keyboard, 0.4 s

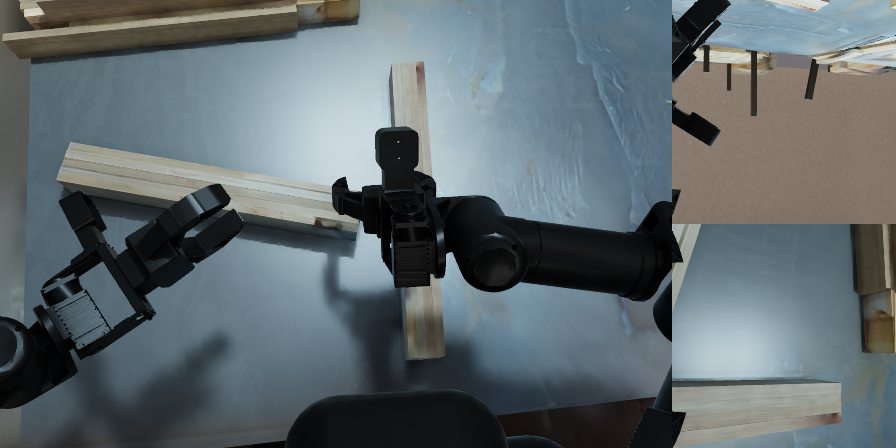R 60 882 316, -13 76 63, 99 7 12, 94. L -114 714 230, 80 0 60, -1 -100 0, 94. Camera 1012, 0 96 27, 100 0 0

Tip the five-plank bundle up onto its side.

R> a75 r6 w26 i7 q15 j5 L> x1
